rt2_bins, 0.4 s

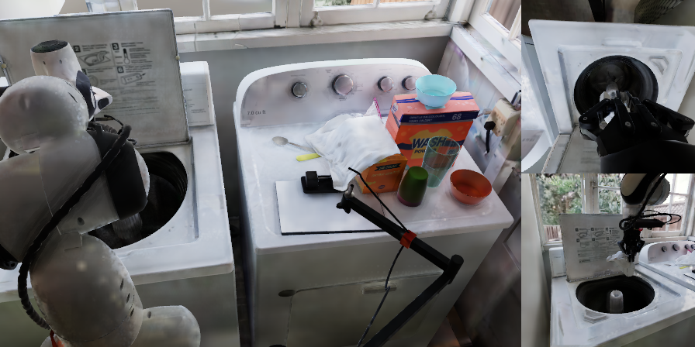R 506 112 188, 0 0 -100, 0 100 0, 12. Camera -328 -174 973, 69 -11 -71, -16 -99 1

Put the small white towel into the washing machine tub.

0 128 128 102 128 128 97 255
